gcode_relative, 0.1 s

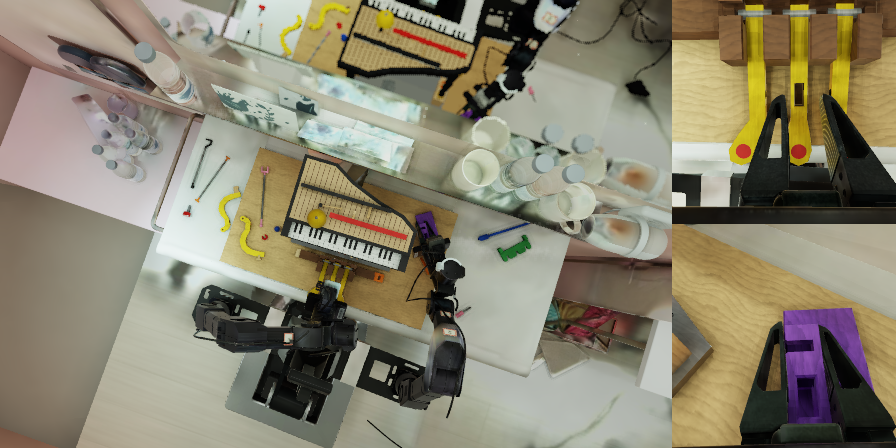R 481 -164 96, 76 55 -35, 60 -80 3, 18. L 218 18 124, 57 4 -82, 6 -100 0, 20. Camera 329 46 1296, 6 2 -100, 36 -93 0

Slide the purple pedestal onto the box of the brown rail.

T1 G91 G1 X0.0 Y0.0 Z0.0 A0.0 B0.0 C0.0 S4.8
T2 G91 G1 X0.0 Y0.0 Z0.0 A0.0 B0.0 C0.0 S18.7
